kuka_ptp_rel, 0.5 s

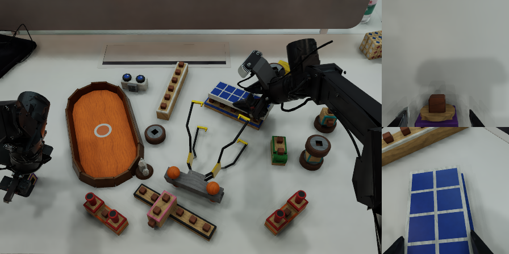R joints 8 141 120 -31 -37 -36, 580 -118 62, 39 66 -64, 84 -55 -6, 57. L joints 2 111 78 -50 -21 -76, 378 374 25, 7 36 -93, 98 -19 0, 53. Camera -1 3 698, 61 1 -79, 0 -100 -2

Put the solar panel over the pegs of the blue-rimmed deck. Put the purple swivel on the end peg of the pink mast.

R: PTP_REL {A1 -0.10, A2 1.22, A3 -3.17, A4 4.75, A5 -0.56, A6 -0.09}
R: GRIP(45.3)
L: PTP_REL {A1 -0.03, A2 -0.11, A3 -0.12, A4 -0.12, A5 -0.01, A6 -0.04}
L: GRIP(53.4)
